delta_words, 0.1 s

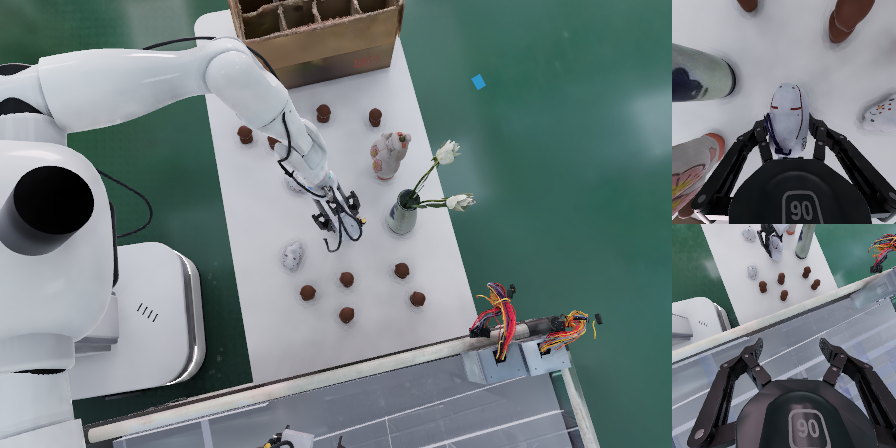R -40 995 -146, 20 85 48, 98 -13 -17, 95. L 19 1304 333, 22 97 -12, -85 13 -51, 61. Camera 1333, 0 97 24, 100 0 0

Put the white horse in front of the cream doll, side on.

R right 0 close 1 L right 1 up 12 away 1 tipaway 0 close 40
